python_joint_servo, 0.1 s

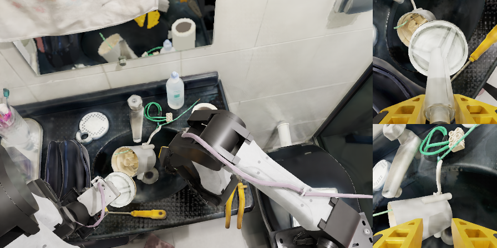R joints 45 163 53 76 19 50, 337 42 57, 77 33 -55, 0 -86 -52, 25. L joints 28 107 10 21 30 86, 199 244 158, 42 -34 -84, -84 -50 -22, 23. Camera -39 69 1027, 42 -8 -90, -20 -98 0
right.servo_j([0.791, 2.853, 0.917, 1.322, 0.323, 0.881])
right.gripper.move(0.025)
left.servo_j([0.480, 1.861, 0.174, 0.367, 0.525, 1.500])
left.gripper.move(0.023)

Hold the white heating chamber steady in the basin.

right.servo_j([0.784, 2.884, 0.966, 1.298, 0.342, 0.881])
left.servo_j([0.480, 1.861, 0.174, 0.367, 0.525, 1.498])
left.gripper.move(0.000)
